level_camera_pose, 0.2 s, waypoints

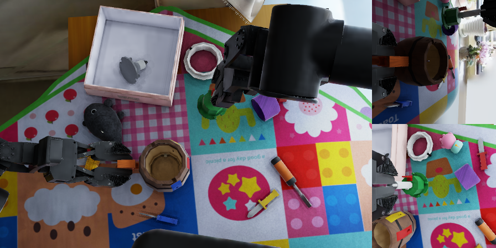R 62 935 287, -24 97 2, -7 0 -100, 4. L -124 1049 161, 88 47 1, 1 0 -100, 16. Camera 1115, 0 97 23, 100 0 0
R516734322476597502493500400004 L469762290588547501501500400016

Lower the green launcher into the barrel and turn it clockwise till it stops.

R509726315472596505483500401000 L469762290588547501501500400000
